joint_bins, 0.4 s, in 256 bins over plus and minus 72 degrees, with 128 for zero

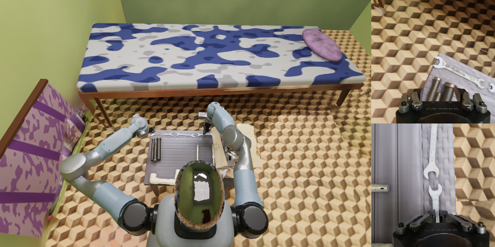R joints -152 -88 67 25 63 -9 -62, 668 -98 18, 0 14 -99, 100 -1 0, 8. L joints 151 31 -117 -98 -153 18 -65, 568 289 151, 38 0 -92, 41 -89 17, 59. Camera -116 40 1278, 57 0 -82, 2 -100 1

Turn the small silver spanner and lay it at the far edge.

128 128 128 128 128 128 128 0 128 128 128 128 128 128 128 148
